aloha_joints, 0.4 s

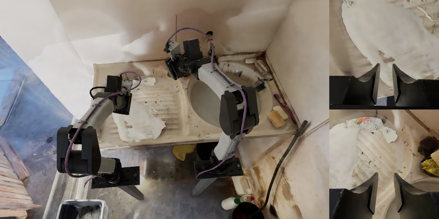R joints 14 97 78 -21 -25 -19, 432 -58 186, 57 57 -59, 71 -71 0, 31. L joints -9 79 49 -31 3 7, 295 180 86, 47 -13 -87, -28 -96 -1, 24. Camera -184 13 894, 50 -3 -86, -8 -100 -2
[-0.151, 1.379, 0.859, -0.547, 0.050, 0.116, 0.28, 0.252, 1.693, 1.356, -0.361, -0.428, -0.334, 0.35]

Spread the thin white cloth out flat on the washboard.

[-0.062, 1.243, 1.115, -0.765, 0.163, 0.187, 0.58, 0.252, 1.693, 1.356, -0.361, -0.428, -0.334, 0.35]
